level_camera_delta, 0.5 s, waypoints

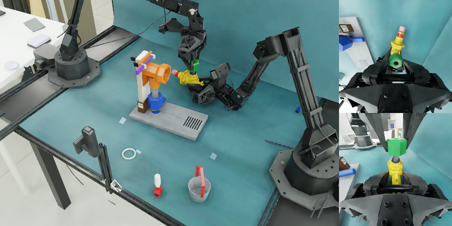R 92 765 984, -69 11 71, 72 1 70, 40. L 85 681 994, 4 100 -2, 47 0 88, 41. Camera 796, 0 69 73, 100 0 0

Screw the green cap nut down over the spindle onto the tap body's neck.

R500502499499499500460 L500500498501501500493
